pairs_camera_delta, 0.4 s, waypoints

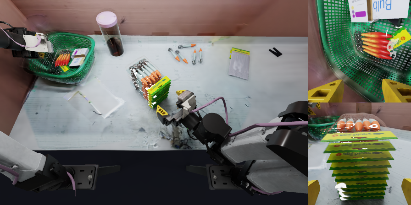R 58 -7 490, -63 -65 42, 77 -57 27, 93. L -488 -235 553, 2 -22 98, -1 98 22, 43. Camera 554, 0 -42 -91

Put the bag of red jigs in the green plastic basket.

R: position x=+1 y=+3 z=+3 rotation rx=-0.7 ry=+0.5 rz=-0.3 grip=+1 | L: position x=+1 y=-5 z=-32 rotation rx=+1.4 ry=+0.4 rz=+1.0 grip=+1
